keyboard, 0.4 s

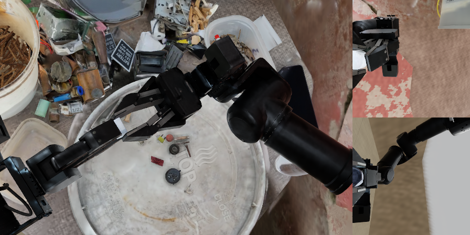R 67 586 160, -81 -18 -55, -56 0 83, 28. L 47 593 146, 79 -26 55, -21 -97 -14, 28. Camera 864, 23 93 28, 97 -24 0

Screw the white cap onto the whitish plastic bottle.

R> z25 L> x28
